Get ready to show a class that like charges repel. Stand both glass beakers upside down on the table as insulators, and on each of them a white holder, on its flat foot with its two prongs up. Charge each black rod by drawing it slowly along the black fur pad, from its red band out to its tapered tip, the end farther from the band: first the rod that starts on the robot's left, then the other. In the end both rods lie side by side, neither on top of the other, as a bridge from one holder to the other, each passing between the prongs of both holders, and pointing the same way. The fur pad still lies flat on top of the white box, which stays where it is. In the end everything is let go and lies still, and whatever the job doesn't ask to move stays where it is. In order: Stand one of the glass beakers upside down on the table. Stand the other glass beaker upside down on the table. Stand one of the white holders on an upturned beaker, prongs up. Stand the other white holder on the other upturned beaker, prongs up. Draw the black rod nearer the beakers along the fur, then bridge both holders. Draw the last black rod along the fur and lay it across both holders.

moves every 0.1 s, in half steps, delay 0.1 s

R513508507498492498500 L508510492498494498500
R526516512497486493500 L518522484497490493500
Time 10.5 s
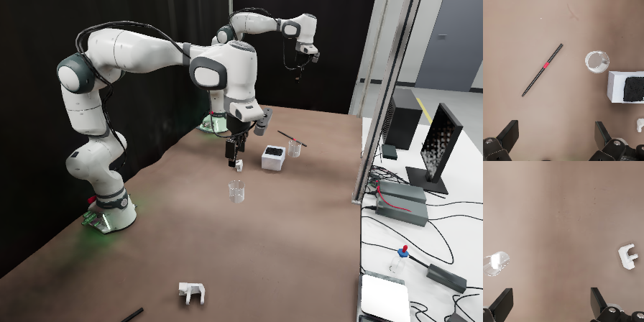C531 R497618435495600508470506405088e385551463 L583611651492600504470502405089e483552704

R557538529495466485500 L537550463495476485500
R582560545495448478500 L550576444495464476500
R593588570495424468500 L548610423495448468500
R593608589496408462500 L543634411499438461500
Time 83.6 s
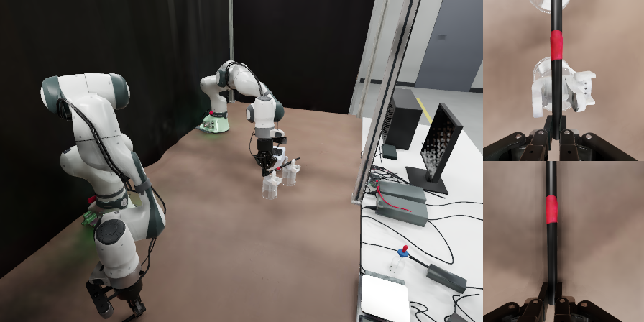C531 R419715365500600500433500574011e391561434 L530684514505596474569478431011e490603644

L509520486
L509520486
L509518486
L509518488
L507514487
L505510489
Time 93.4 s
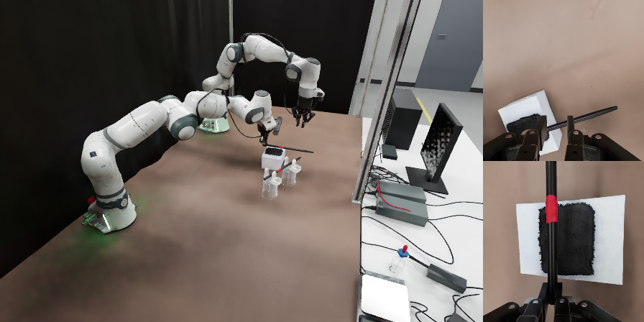C531 R535688598510595531470532410011e433608506 L583657597496600507577507436027e502572676

R490518500
R488518497
R488516497
R489514495
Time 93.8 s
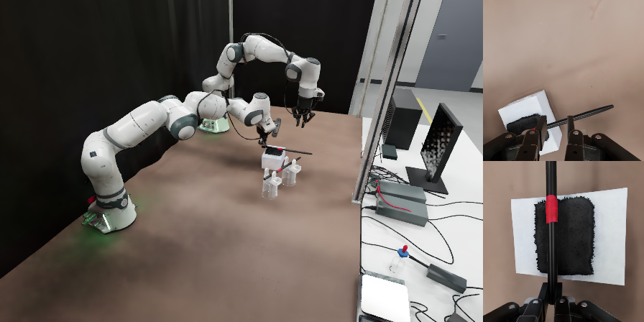C531 R533691599510595531470532410011e433608506 L583657597496600507577507436027e502572676

R488514497
R488510499
R486510499
R484506500
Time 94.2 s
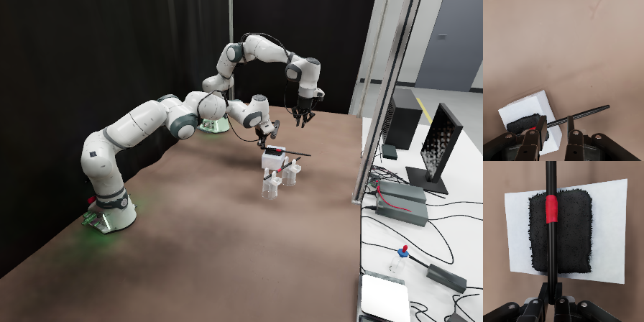C531 R532694599510595531470532410011e433607506 L583657597496600507577507436027e502572676

R481504502499500504490
R479504501
R479502503
R474504506
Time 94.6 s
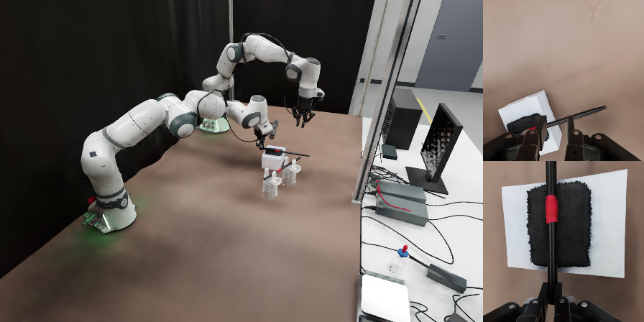C531 R530694599509595530469532410011e432605506 L583657597496600507577507436027e502572676

R472504508501500504490
R469504509
R467504511
R464504512503498505490
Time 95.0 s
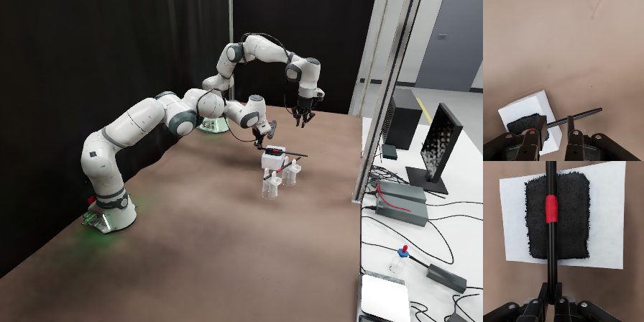C531 R527694600509595530469532410011e432603505 L583657597496600507577507436027e502572676

R464504514503498505490
R462506516503498507490
R460506515503498507490
R460506515505500507490
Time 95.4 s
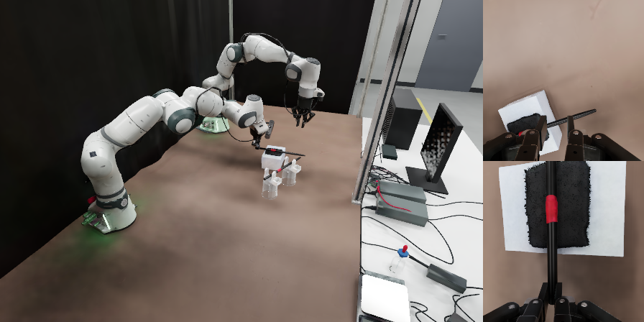C531 R524694601509595530470532410011e431600505 L583657597496600507577507436027e502572676

R459506517505500507490
R457506517504500509490
R455506516502498509490
R455506516504498509490
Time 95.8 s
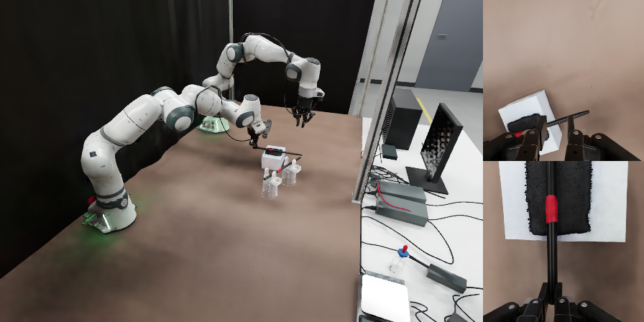C531 R519694602508595531470532410011e430598505 L583656597496600507577507436027e502572676

R455508516504500509490
R453508518504500509490
R453508518504500509490
R453508518504500509490
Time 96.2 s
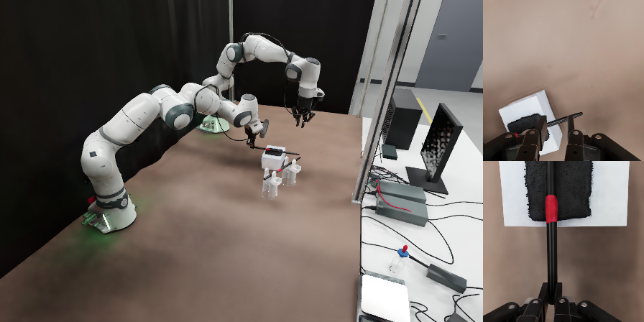C531 R515694604507595531470532410011e429595505 L583657597496600507577508436027e502572676

R453506518504500509490
R455504518504500509490
R454504520504500509490
R454502520504500509490
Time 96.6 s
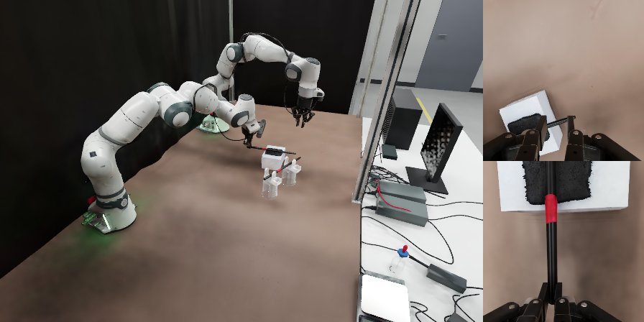C531 R511695605506595531471531410011e428594504 L583656597496600507577508436027e502572676

R454502522504502509490
R454502522505502507490
R454502522505500507490
R454500522504500509490
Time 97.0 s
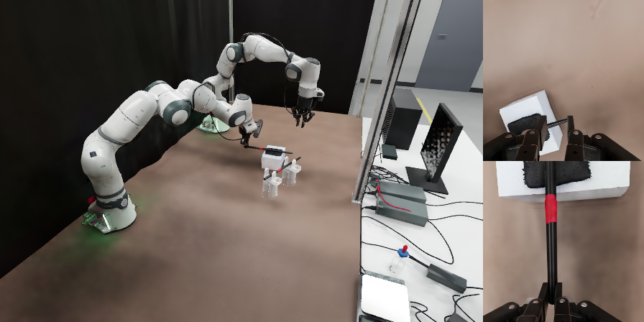C531 R506695606505595531471531410011e426591504 L583656597496600507577508436027e502572676

R454500522504500509490
R456498523506502510490
R455498525506502510490
R453498524506502510490
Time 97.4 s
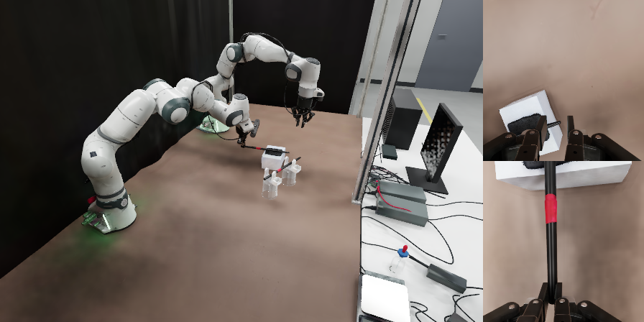C531 R501695608504595531471531410011e425590505 L583656597496600507577508436027e502572676

R453498524506500510490
R455496525506500508490
R455496525505500507490
R458494523505502507490
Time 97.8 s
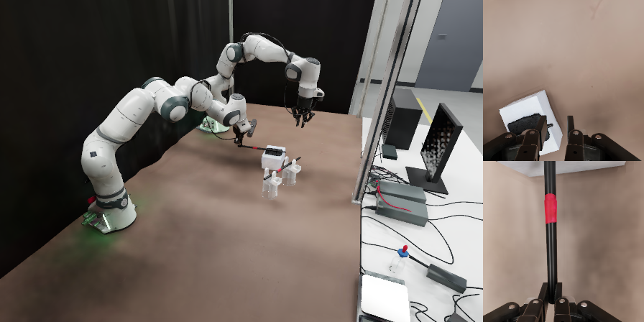C531 R497695609503595532471531410011e424588505 L583656597496600507577508436027e502572676

R455494525504502509490
R457494525506502510490
R457494525506500510490
R457494525506500510490
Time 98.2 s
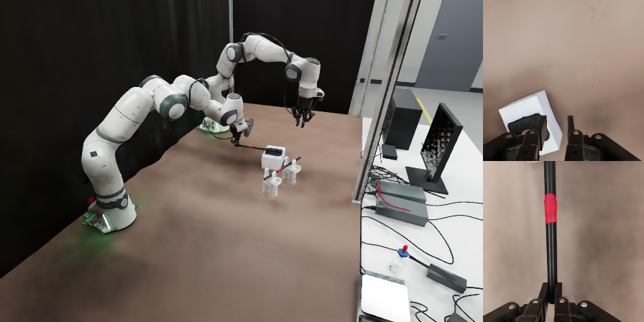C531 R492695611501595532471531409011e423586505 L583656597496600507577508436027e502572676

R457494525506500510490
R457492525506502508490
R457490525506502508490
R457490525505502507490
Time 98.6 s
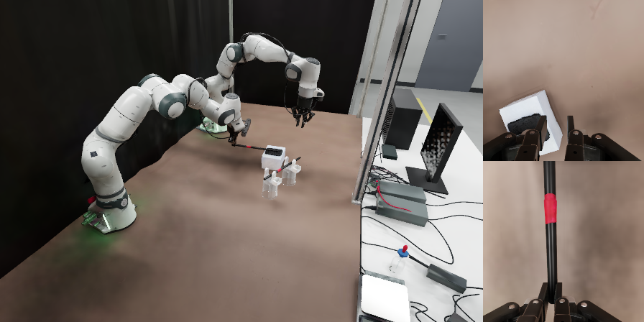C531 R488695612500595532471531410011e422585505 L583656597496600507577508436027e502572676

R457490525504502509490
R459490526506502510490
R459488526506500510490
R459490526506500508490
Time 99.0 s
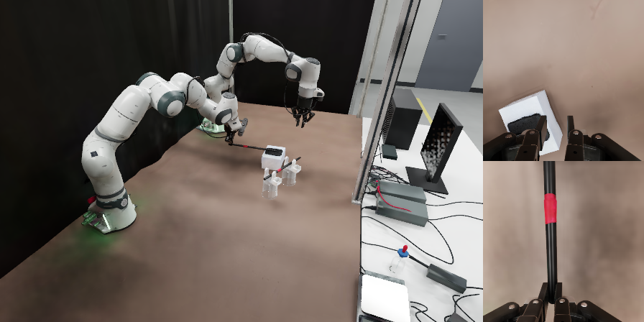C531 R482695614498595533470531410011e420583505 L583656597496600507577508436027e502572676

R459490526506500508490
R464490525506502508490
R468490523505502507490
R475490521505502507490
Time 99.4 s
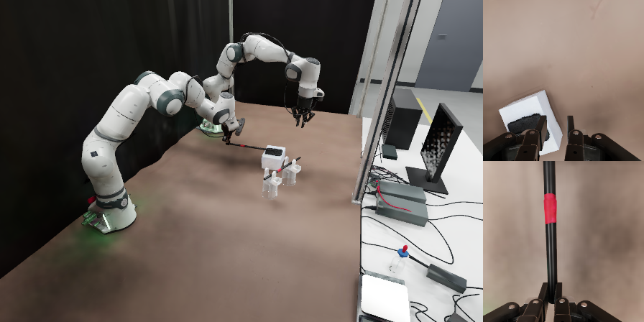C531 R478694615497594533471531409011e419582505 L583656597496600507577508436027e502572676

R481490520505502507490
R488490518505502507490
R490490518505502507490
R490490516505502505490
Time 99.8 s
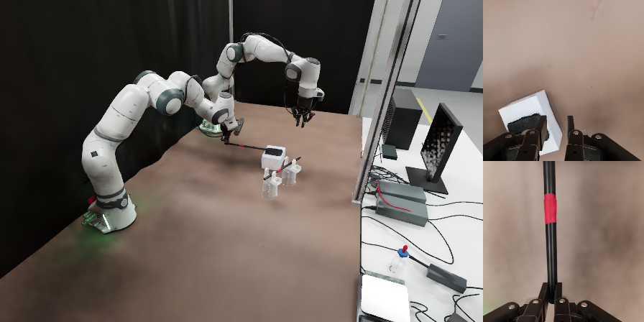C531 R477694615497594533471531409011e419582505 L583656597496600507577507436027e502572676

R490490516505502505490
R493492515505502505490
R495496511
R498498508
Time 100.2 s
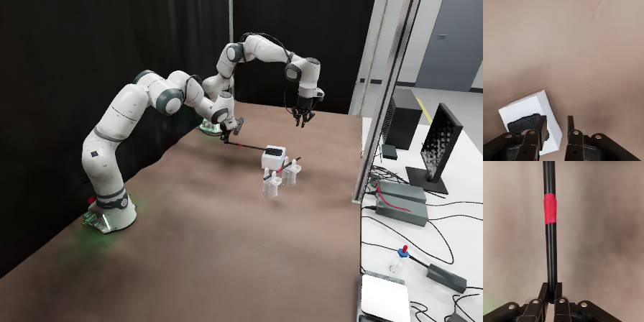C531 R476693617495594535468532411011e419582505 L583656597496600507577507436027e502572676

R501500504
R503500503
R503500503
R503502503
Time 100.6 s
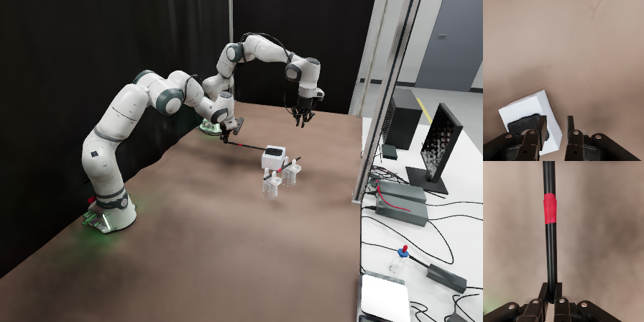C531 R476693617495593535468532411011e419582505 L583657597496600507577507436027e502572676

R503502503
R503502503
R503502503
R503502503
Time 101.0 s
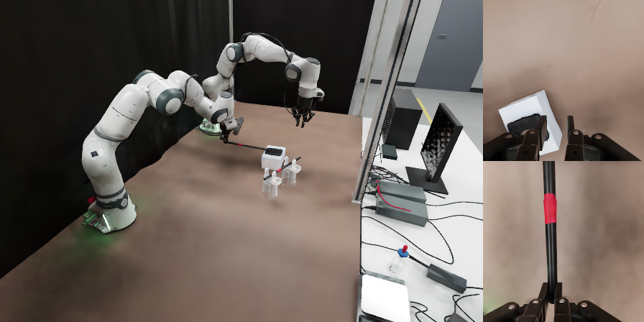C531 R476693617495593536469532411011e419581505 L583657597496600507577507436027e502572676

R503502503
R503502503
R497488505
R488474508
R490446481496490501490
R492420453493482503490
R521418398487470501490
R548426353485462501490
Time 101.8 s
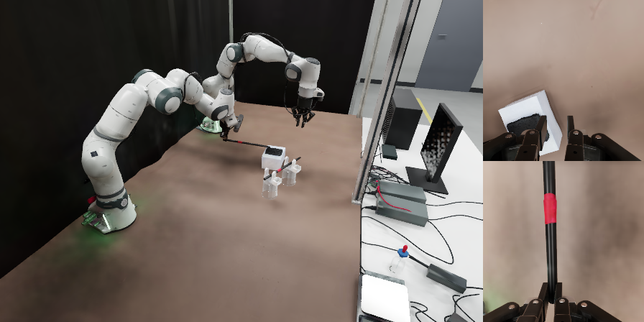C531 R476686615491594533476530408011e418579502 L583657597496600507577507436027e502572676

R568444321484458500490
R572458311483456502490
R569466317483454502490
R565468324482452500490
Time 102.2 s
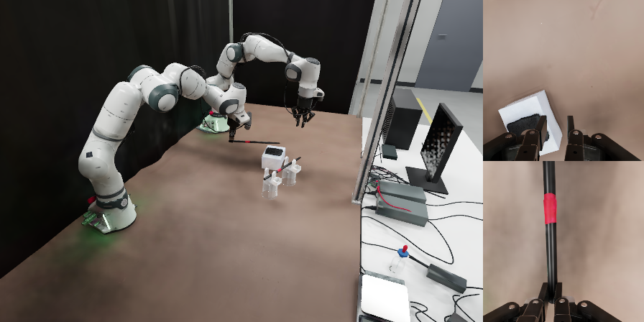C531 R487679591485596524496524403011e418575494 L583657597496600507577507436027e502572676

R564466328482452496490
R569466325479452493490
R572466318477452491490
R575466314478452489490
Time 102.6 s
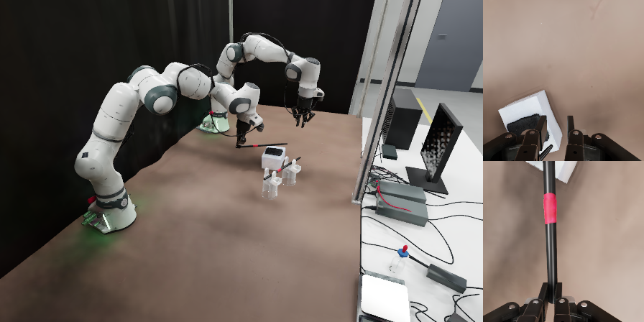C531 R499675563480597513524517405011e420573485 L583657597496600507577507436027e502572676

R578466313478452489490
R576466310476452486490
R571466315476454486490
R567466323478456487490
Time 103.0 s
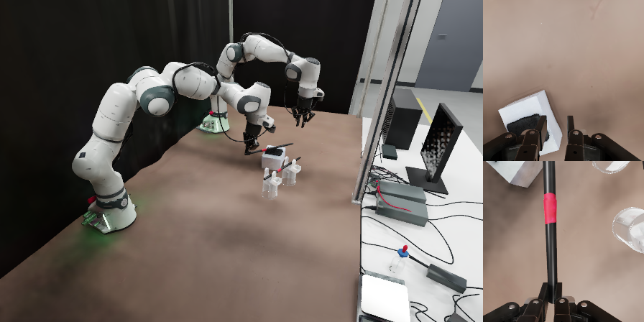C531 R511671537483599501549509413011e421573479 L583657597496600507577507436027e502572676

R557468339480460487490
R550470351480464487490
R537484373482470490490
R531496390484476490490
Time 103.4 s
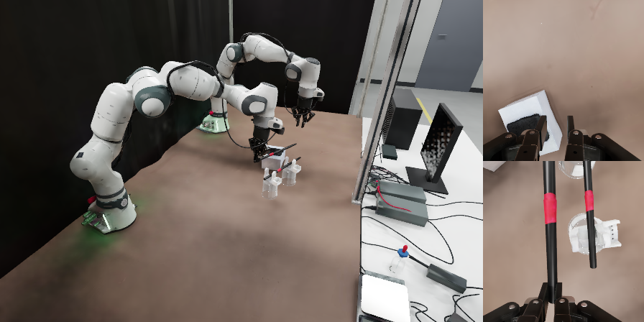C531 R520668517488599493565503424011e421572475 L583657597496600507577507436027e502572676

R518514422486484491490
R511526445488490491490
R502530466489494493490
R500528473491496494490
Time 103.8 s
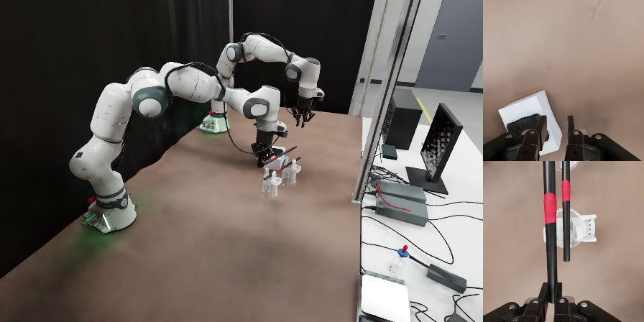C531 R523670510490599491570500428011e421571473 L583657597496600507577507436027e502572676

R501518476491498494490
R505512477491498494490
R505508477491498494490
R507506477491500494490
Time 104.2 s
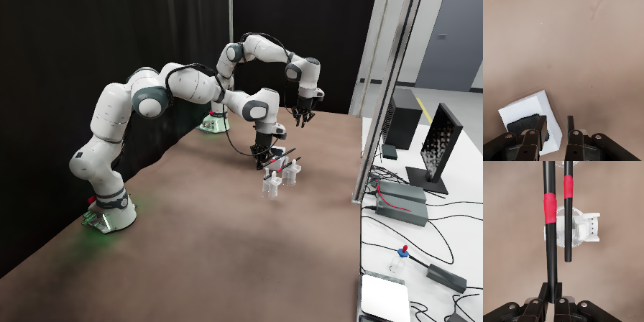C531 R522672510490599490570500429011e421572473 L583657597496600507577507436027e502572676

R507506477491500494490
R507506477491500494490
R504506482493500494490
R501504488
R497500493
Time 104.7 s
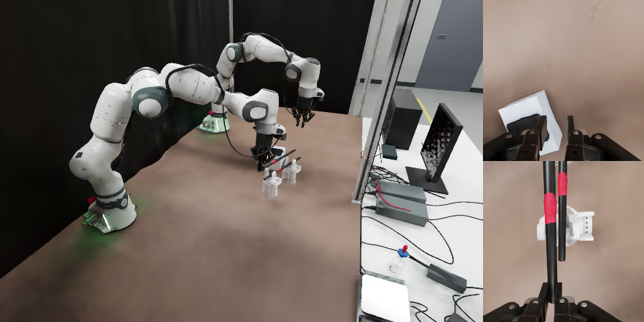C531 R523673508492599487571497430011e421572473 L583657597496600507577507436027e502572676

R497496495
R497494497
R497492497
R496492499
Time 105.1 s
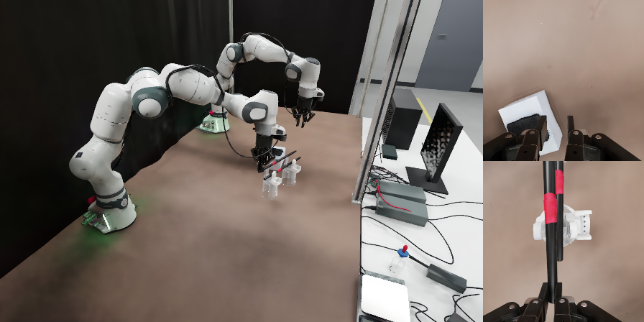C531 R523674507493599486571496429011e421571473 L583657597496600507577507436027e502572676

R496494499
R496496501
R496498501
hold
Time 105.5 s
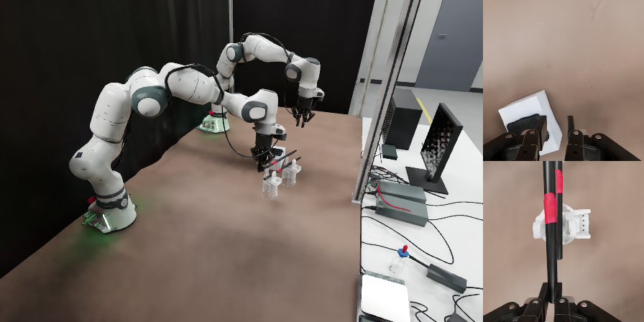C531 R523673507493599486570495429011e420571473 L583657597496600507577507436027e502572676

hold
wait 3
R502514500
R502526498
R502542500
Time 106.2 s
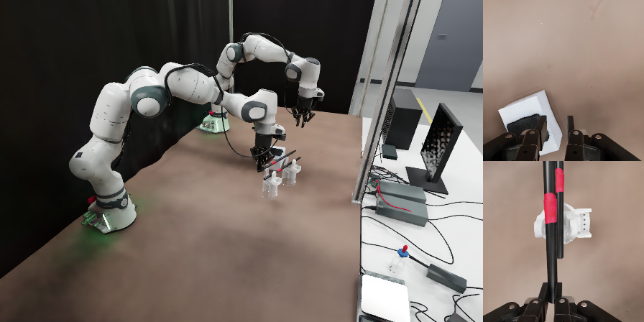C531 R522673507493599486571495429011e420571472 L583657597496600507577507436027e502572676

R502552498
R502556502
R503556505
R505552505
